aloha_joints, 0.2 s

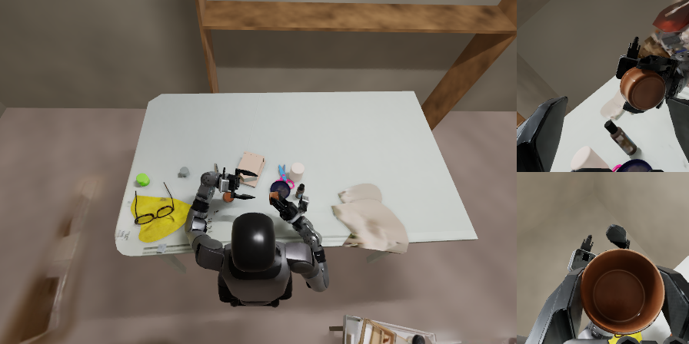R joints 7 -24 -7 -39 89 28 29, 217 -69 168, 52 70 49, 77 -14 -62, 49. L joints -50 35 -13 5 -45 -14 -78, 244 3 195, -27 -95 13, -76 12 -64, 73. Camera -199 9 1042, 51 -2 -86, -1 -100 2
[-0.877, 0.608, -0.232, 0.087, -0.777, -0.239, -1.366, 0.90, 0.122, -0.422, -0.121, -0.679, 1.557, 0.485, 0.499, 0.60]

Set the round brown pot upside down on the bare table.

[-0.958, 0.533, -0.283, 0.162, -0.760, -0.267, -1.411, 0.88, 0.122, -0.365, -0.083, -0.721, 1.610, 0.468, 0.418, 0.43]
